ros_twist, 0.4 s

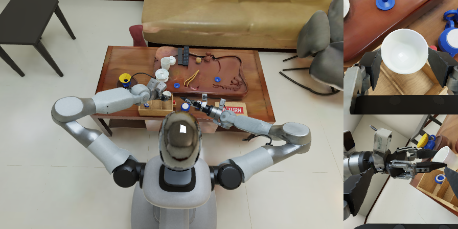R 467 -21 209, 41 91 4, 48 -18 -86, 85. L 535 78 134, 50 -41 -76, -64 -77 0, 54. Camera -157 22 1176, 47 1 -88, 4 -100 1

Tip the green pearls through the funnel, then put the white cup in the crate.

right_twist: {linear: {x: 0.000, y: 0.000, z: 0.000}, angular: {x: 0.00, y: 0.00, z: 0.00}}
right_gripper: {position: 0.085}
left_twist: {linear: {x: 0.000, y: -0.001, z: -0.001}, angular: {x: 0.00, y: 0.00, z: 0.01}}
left_gripper: {position: 0.048}
